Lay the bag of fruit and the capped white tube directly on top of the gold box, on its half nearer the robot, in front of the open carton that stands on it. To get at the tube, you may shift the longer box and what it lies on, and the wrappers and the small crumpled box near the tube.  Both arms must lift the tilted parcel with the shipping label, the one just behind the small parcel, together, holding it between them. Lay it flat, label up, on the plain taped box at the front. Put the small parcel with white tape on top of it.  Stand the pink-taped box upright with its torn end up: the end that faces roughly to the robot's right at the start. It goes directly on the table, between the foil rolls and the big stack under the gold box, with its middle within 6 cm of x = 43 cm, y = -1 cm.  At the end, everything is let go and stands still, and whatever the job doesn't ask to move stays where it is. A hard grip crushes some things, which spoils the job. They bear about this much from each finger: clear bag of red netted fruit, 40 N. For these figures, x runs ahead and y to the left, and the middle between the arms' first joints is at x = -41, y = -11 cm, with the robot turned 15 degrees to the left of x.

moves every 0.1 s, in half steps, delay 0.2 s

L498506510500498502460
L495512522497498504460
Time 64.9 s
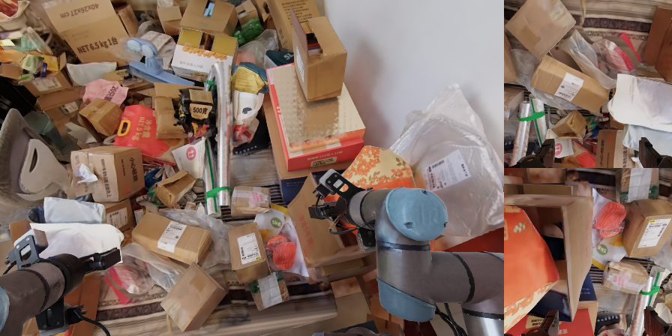C556 R552654321488588546403500476088 L407652288489587548402499479087

L492528549494494507460
L487544573492492511490
L481564608488488516464
L476580636487484522480
L470596661484482525490
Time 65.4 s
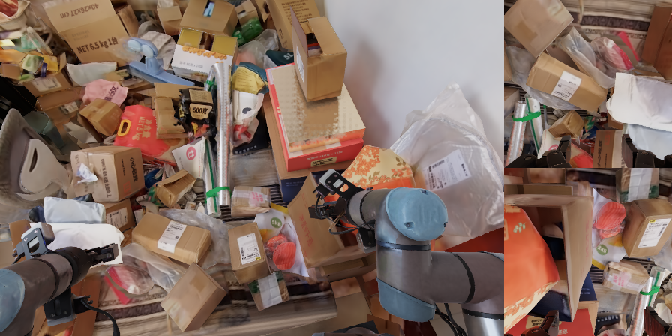C556 R552654321488588546403500476088 L406656294485588545403495477047

L469604679482480527490
L467608689482478529500
L465612695481478531500
L465616695481476531500
L465618697481476531500
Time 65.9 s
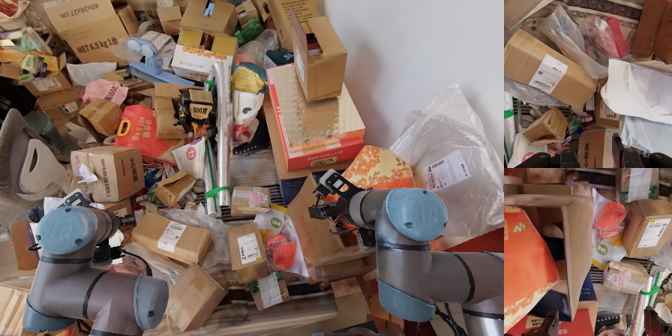C556 R552654321488588546403500476088 L401671319469588535407480468037

L459624686481476531500
L453632676481478531500
L443644656481478531500
L432656639482478529500
L419668612482478529500
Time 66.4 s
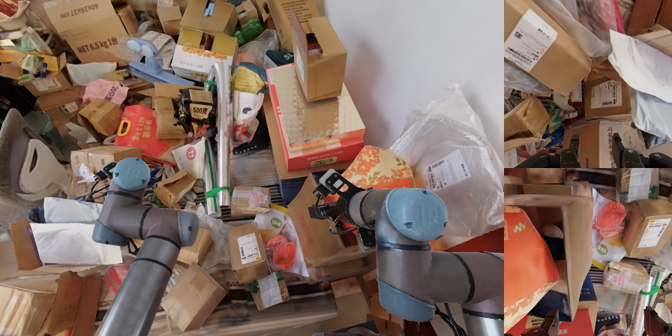C556 R552654321488588546403500476088 L395689347451585521417462460037

L411678594482480527500
L409682573485482523500
L410682559487484522500
L419676544490488516500
L427668536491490512500
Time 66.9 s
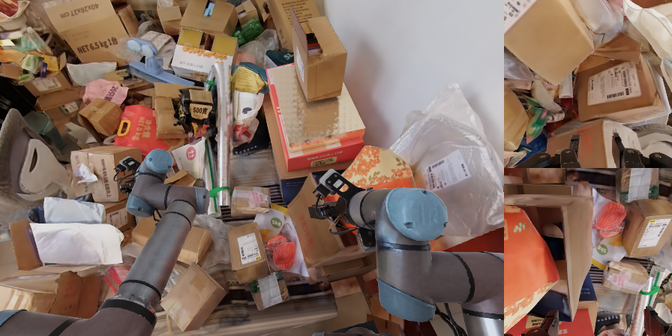C556 R552654321488588546403500476088 L383715363438578507427447457037

L442646525494494509500
L453626519497496505500
L467596511
L476574507
L485548505
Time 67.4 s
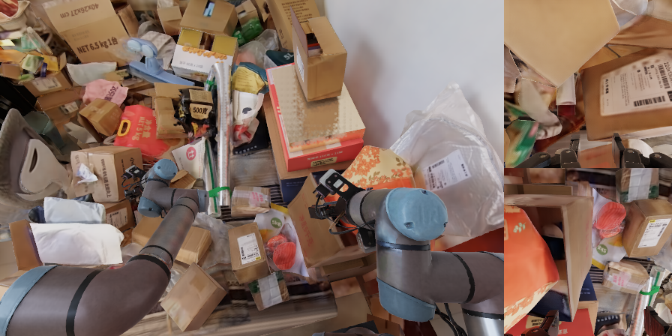C556 R552654321488588546403500476088 L374738367434575502432442456037

L489530502
L494516501
L496508499
L496504499
L498502500
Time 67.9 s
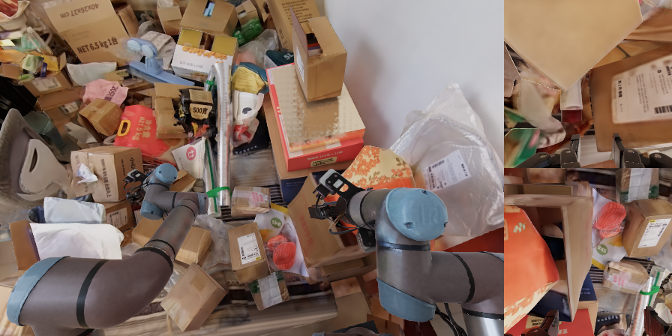C556 R552654321488588546403500476088 L373743368434575502432441455037

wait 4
L500506500
L498514502
L495534505
L492550507
L490568510500498500500
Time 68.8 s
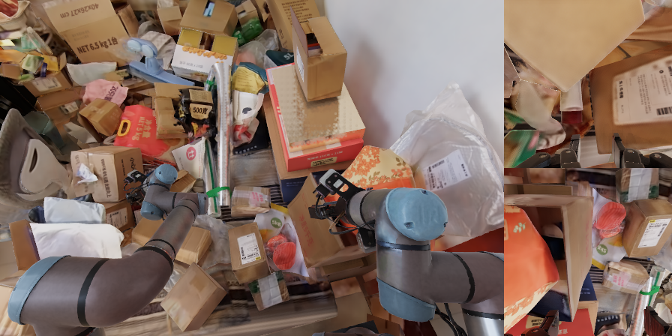C556 R552654321488588546403500476088 L372744368434575502432441455037

L487582512
L485582513
L483578511
L482566508
L482554507
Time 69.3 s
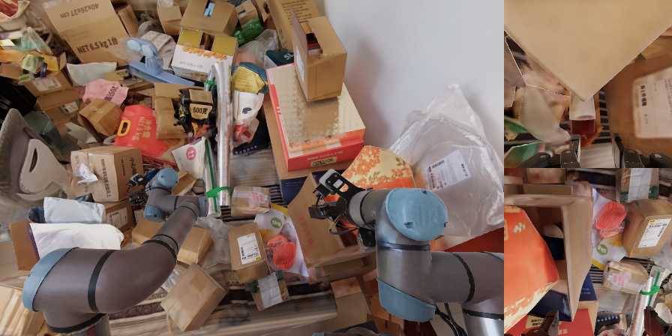C556 R552654321488588546403500476088 L370755369434575501433441455037

L483542505
L483534505
L485526503
L485520503
L489514502
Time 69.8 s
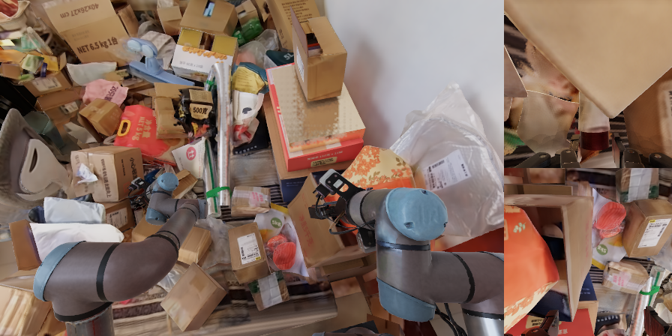C556 R552654321488588546403500476088 L368763370434575501433441455037

L490510500
L492508500500498500483
L494506499500498500483
L494504499500498500483
L496504497
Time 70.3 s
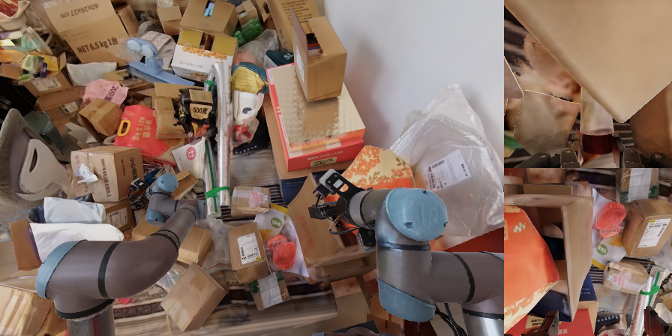C556 R552654321488588546403500476088 L367764370434575502433441455037

L496502497500500500485
L496502497500500500485
L496502497500500500485
hold
hold
hold
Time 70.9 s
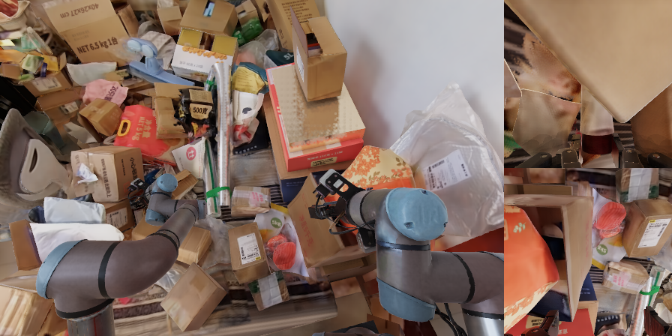C556 R552654321488588546403500476088 L366764370434575502433441455035

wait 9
R498500491500494500500 L498500498
R497502485500490500500 L500498498502502498490
R491504463500478500500 L502490500507506495490
R489508447500466500500 L506482501514508493490
R482512419502450500500 L509468504524514491490
R476514399502436502500 L512454509535518489490
R474516382504426503500 L515432515545522489490
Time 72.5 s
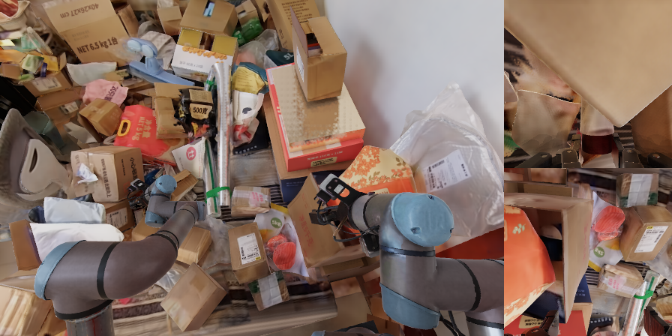C556 R551654316483588545406500465088 L367764370435576506431444455035

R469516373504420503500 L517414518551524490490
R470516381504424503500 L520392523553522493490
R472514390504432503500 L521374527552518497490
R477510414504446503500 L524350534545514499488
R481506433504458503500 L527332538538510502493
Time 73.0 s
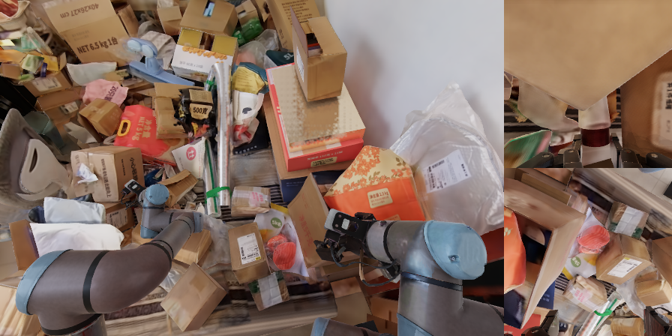C556 R547657298467587536426499432088 L369753373441574531423459451027

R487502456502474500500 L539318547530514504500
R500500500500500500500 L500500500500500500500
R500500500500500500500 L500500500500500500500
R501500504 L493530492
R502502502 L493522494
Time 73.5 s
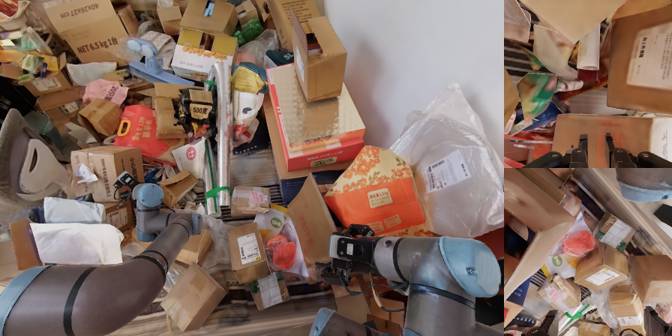C556 R546657291461587531437500422088 L372736377442569543421465449020

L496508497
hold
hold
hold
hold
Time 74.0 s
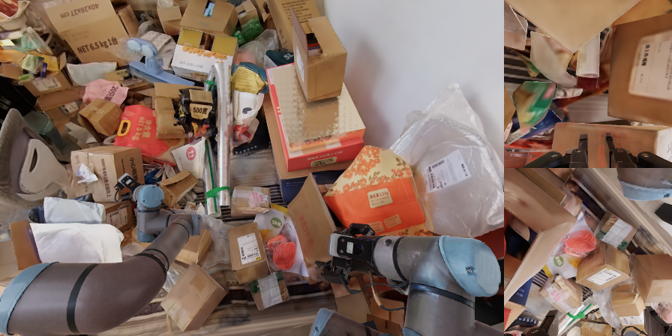C556 R546658292461587531437500423088 L371738376442570542421465449020

L503506496494498501517
L504512491489494502517
L504526482477488503517
L507536477466482505517
L505550477458478507500
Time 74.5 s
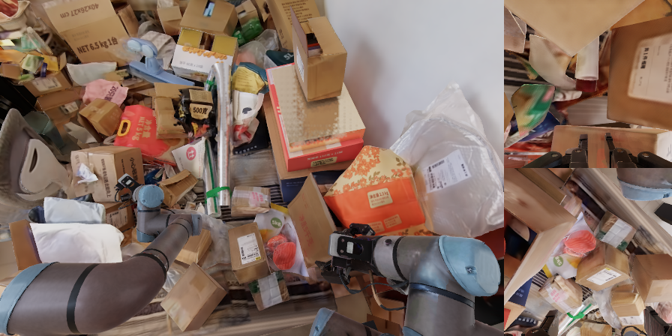C556 R546658292461587531437499423088 L371740375441571539422463449034

L501562476451476508500
L497564483455478509500
L494564491460480508500
L495552497468484508500
L496542499474488505500
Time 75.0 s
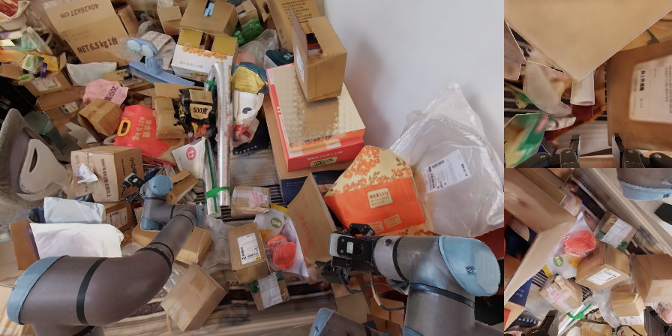C556 R546658292461587531437499423088 L371749372435575515430449450037

L498526502483492503500
L500514502489496502500
L502506502
hold
hold
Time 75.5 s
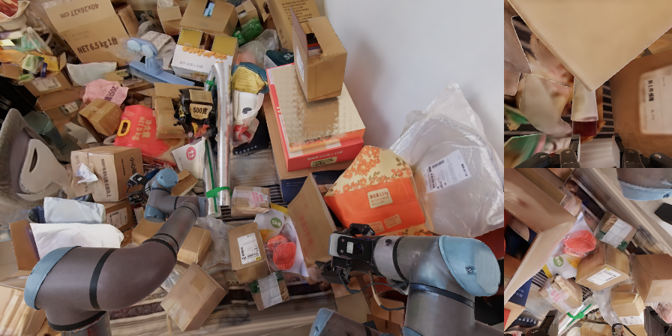C556 R546658292461587531437499423088 L370754371433575504433443452037

hold
hold
hold
hold
hold
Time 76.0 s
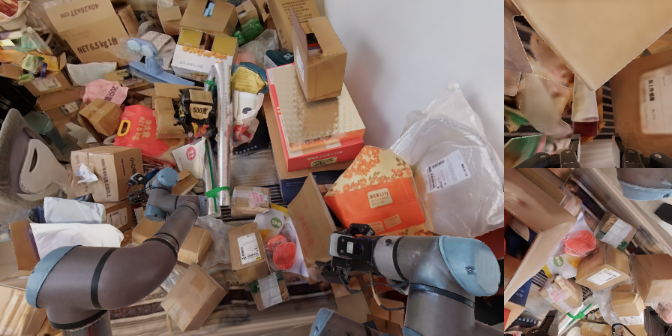C556 R546658292461587531437500423088 L370754372433574504433442452037

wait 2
L498504502
L497510504
L495518505
L491526506
L488534508
L484538507
L482538507
L481536504
L481532502
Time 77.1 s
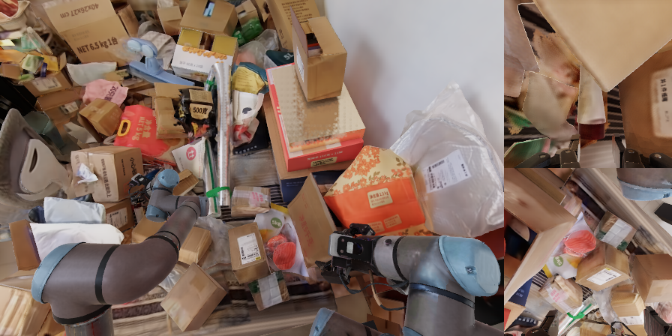C556 R546658292461587531437500423088 L369758373433574504433442453037

L479528502
L482522500
L484518501
L486514499
L490510500
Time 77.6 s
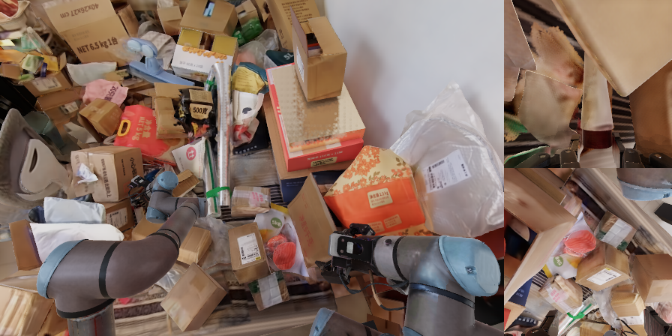C556 R546658292461587531437500423088 L367762373433574504433442453037

L492506498500500500483
L494504499500498500483
L494502499500498500483
L494502499
L496502499500500500484
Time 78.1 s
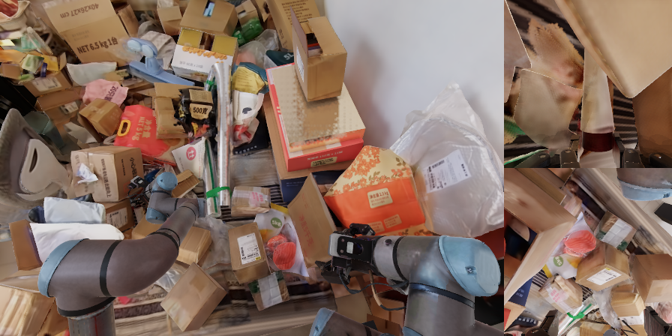C556 R546658292461587531437500423088 L366764374433574504433442452036

L496502497500500500484
L496502497500500500484
hold
hold
hold
hold
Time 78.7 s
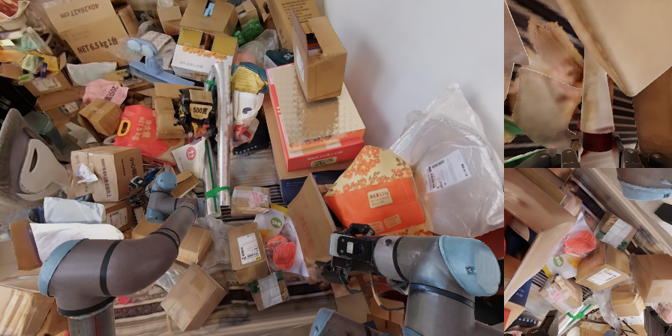C556 R546658292461587531437500423088 L366764374433574504434443452036

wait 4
L500498498
L500496498502502498490
L502490498505504497490
L506484499509508496490
L510472502516512493490
L511460504522516492490
L515442507530518492490
L519430508535520491490
L520412510539520492490
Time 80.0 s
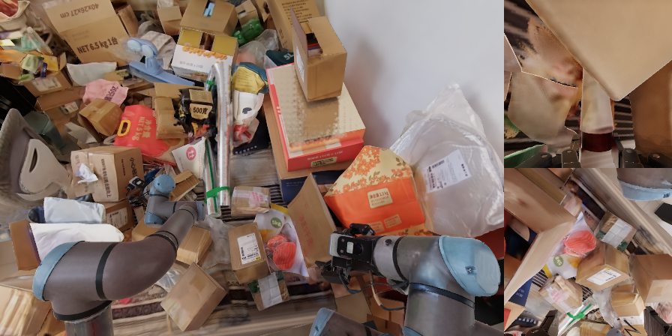C556 R546658292461587531437500423088 L367761374436576513429448452035

L522398513542520494490
L523376519542516496490
L524356523543512499490
L533336529538514502490
L543320538534516503490
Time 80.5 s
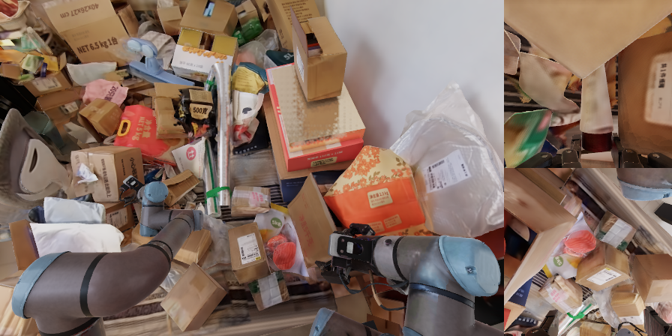C556 R546658292461587531437500423088 L369747376440573534423460449035

L562308544525526507490
L578302549516536510490
L602302552507550516490
L620304554500562520490
L640312552495572525490
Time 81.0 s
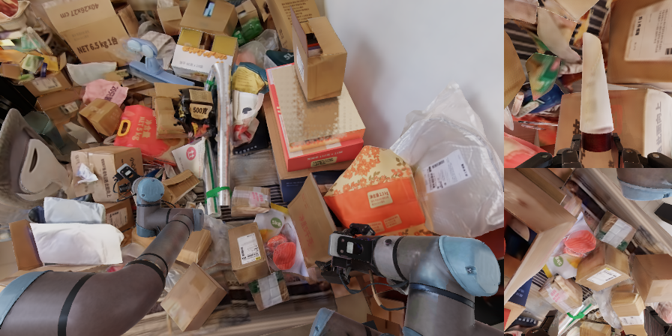C556 R546658292461587531437500423088 L377720382444565550418465454035

L655324549492576527490
L675342543490578529490
L688358537490578529490
L704378530490576529490
L717394525490574529490
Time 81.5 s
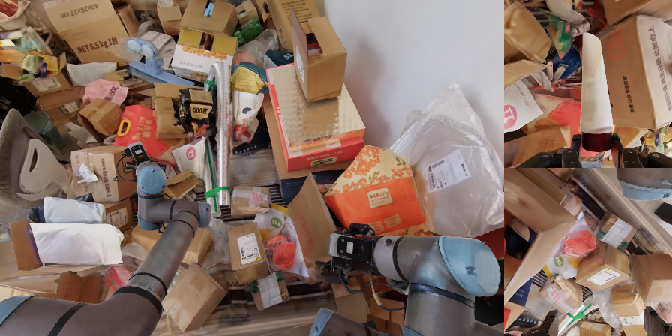C556 R546658292461587531437500423088 L399694390458561567413453488034

L725406518490572529490
L732412516488572526490
L734416514488570526490
L734418514488570526490
L736418515490570527490
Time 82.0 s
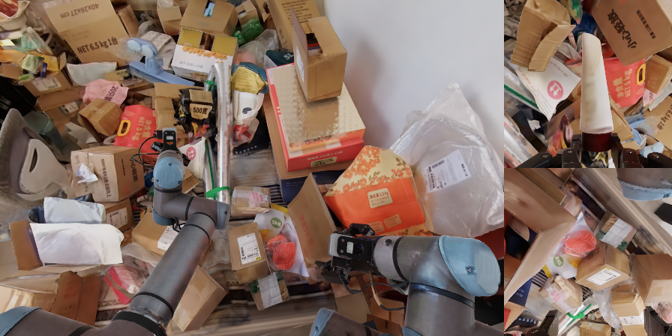C556 R546658292461587531437500423088 L432680394476561576423441523034

L736420513490570527490
L736420513490570527490
L735420510488570526490
L735420510488570526490
L735424510488570526490
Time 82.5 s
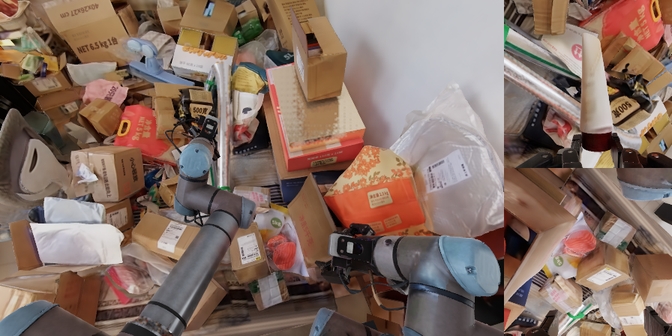C556 R546658292461587531437500423088 L467668396495563577445434551034

L736428513488570526490
L736432513488570526490
L738442515489568524490
L738452517491566525490
L739466521491562523490
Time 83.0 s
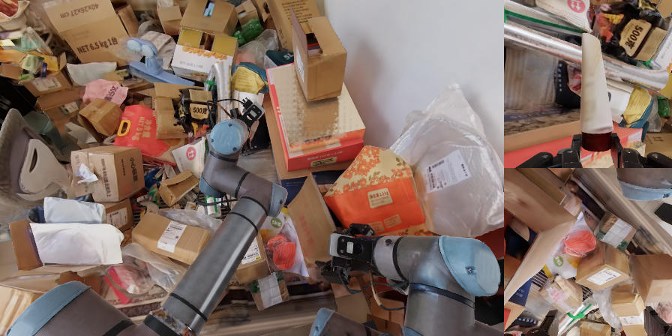C556 R546658292461587531437500423088 L502657399513569571477432570034

L740480524492558521490
L730496526492554521490
L719508525492550519490
L692524522493542515490
L666534518493536513490
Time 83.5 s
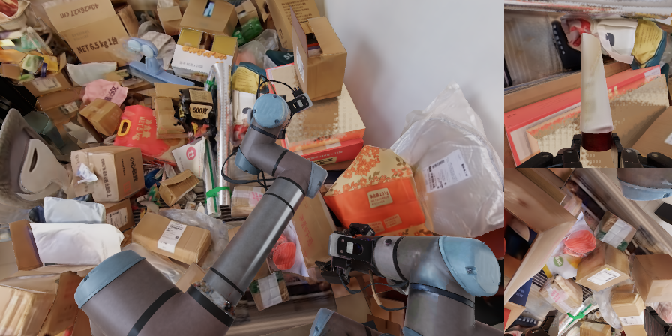C556 R546658292461587531437500423088 L537654403526574562507435576034

L622544513496526509490
L586550508497518505490
L536556503499510504490
L498558502500506502490
L447562499
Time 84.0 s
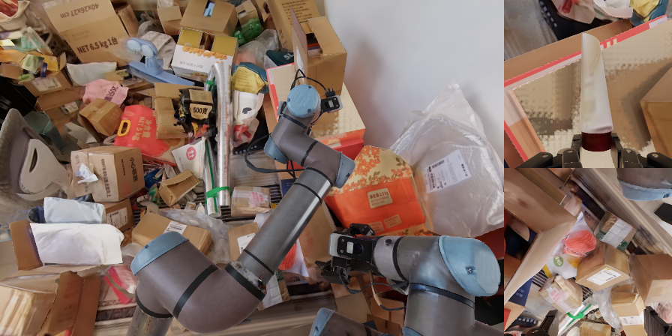C556 R546658292461587531437500423088 L556660406530578555521438575034

L409568497
L360568497
L327584497
L302600498
L286612496
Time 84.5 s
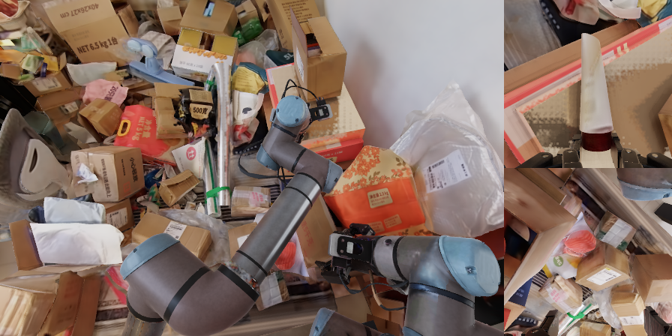C556 R546658292461587531437500423088 L546668406532576556522436574034

L500500500500500500490
L500500500
L546478495500502500489
L539454498505502497495
L521470498
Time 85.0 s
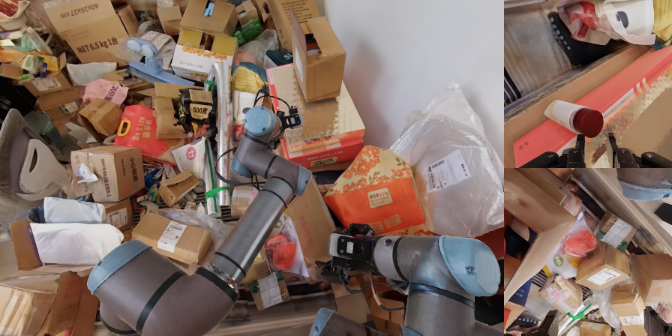C556 R546658292461587531437500423088 L533673406532577556522437574020

L515482497
L511490498
L507496497
L504498499
L504498499
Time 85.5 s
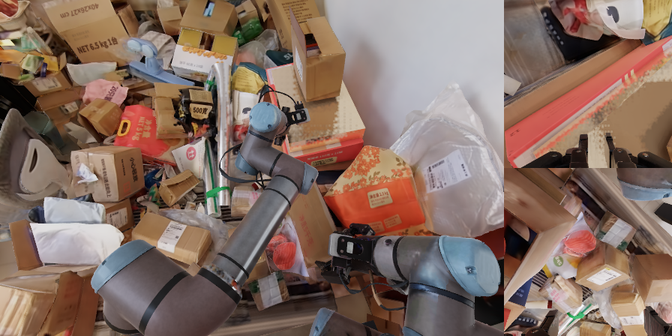C556 R546658292461587531437500423088 L535670406532576557522436573020

L504498499
hold
hold
hold
hold
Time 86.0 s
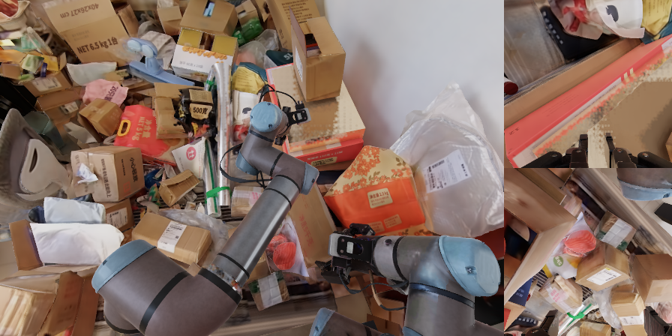C556 R546658292461587531437500423088 L535669406532576557522435573020

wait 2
L492498498500500500530
L488496498500500500530
L472494496498498498530
L458490493496498497530
L435496488488496489515
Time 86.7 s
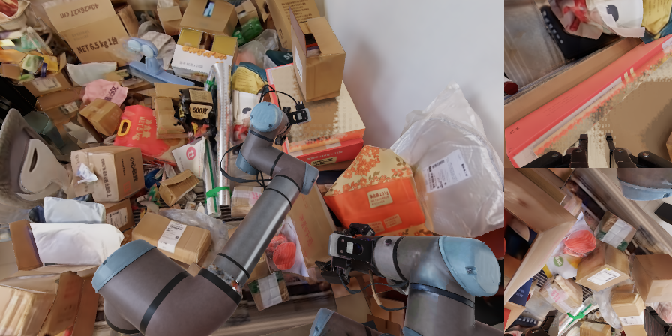C556 R546658292461587531437500423088 L535670406532576557522436573035

L419508485481494484500
L412542482467490473500
L410570481455486462500
L420612481443482451500
L432644482434480443500
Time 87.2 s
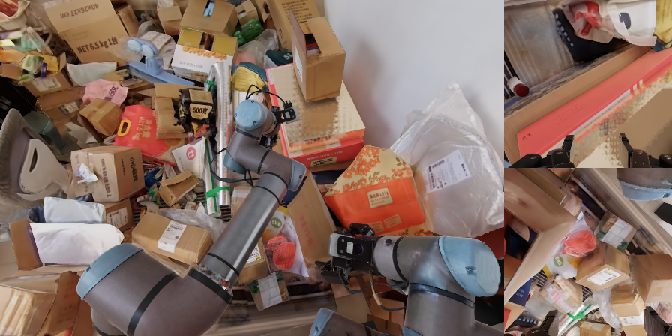C556 R546658292461587531437500423088 L525672404537578550515442580050

L452680484427478440500
L468700485423478437500
L482706488429478440500
L490706490434480443500
L495696493446482454500
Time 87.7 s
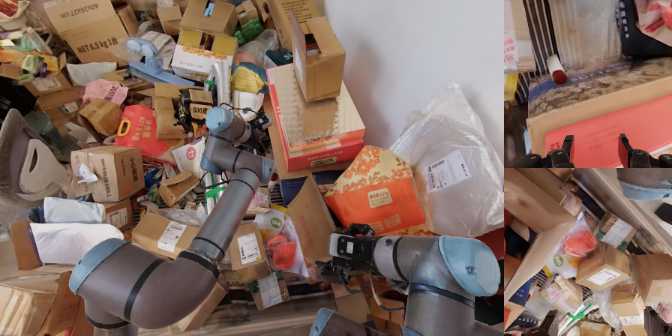C556 R546658292461587531437500423088 L517697402557578527492473596050

L499684494456486464500
L503668496470490475500
L507654497481494484500
L508632500489496492500
L508616500495498495500
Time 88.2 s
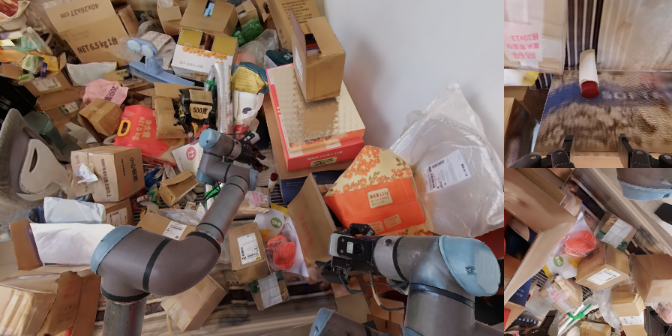C556 R546658292461587531437500423088 L518724401570570514482499598050

L506590499
L506570499
L504546499
L504528499
L502516498
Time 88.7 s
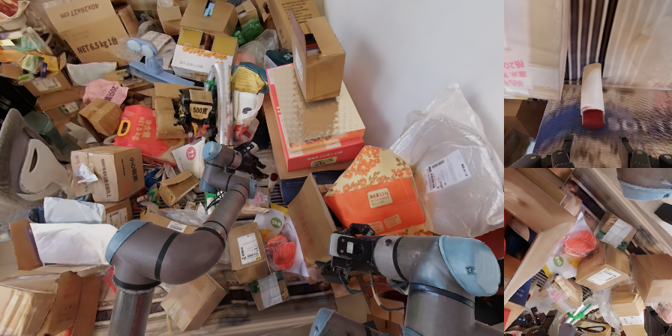C556 R546658292461587531437500423088 L519739401572569513481501598050

L500508498
hold
hold
hold
hold
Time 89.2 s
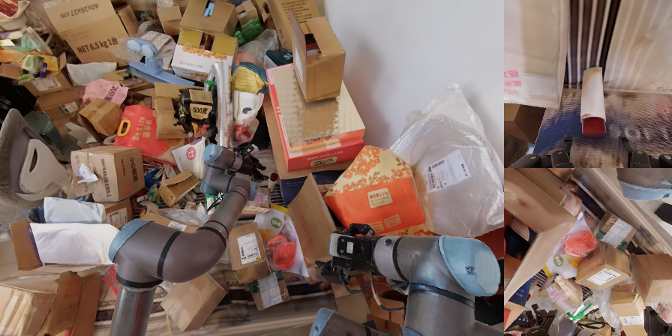C556 R546658292461587531437500423088 L519741401572568513481501598050

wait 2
L506502501
L512508502
L525522505
L537534508498500502500
L543544511
L547546510
L543542509
L537536508
